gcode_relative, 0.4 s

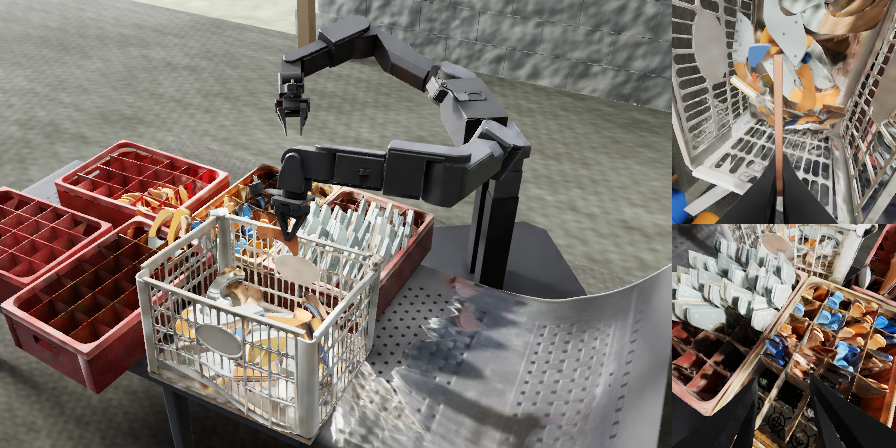R 484 -109 333, 3 79 -62, 100 -4 0, 39. L 521 439 352, 18 30 -94, -41 -84 -35, 3. Camera 540 1632 1198, -8 -82 -56, -99 10 0

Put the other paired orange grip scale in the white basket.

T1 G91 G1 X0.0 Y0.0 Z0.0 A0.0 B0.0 C0.0 S39.6
T2 G91 G1 X-0.1 Y14.5 Z-91.9 A-0.1 B-0.2 C-0.3 S0.0
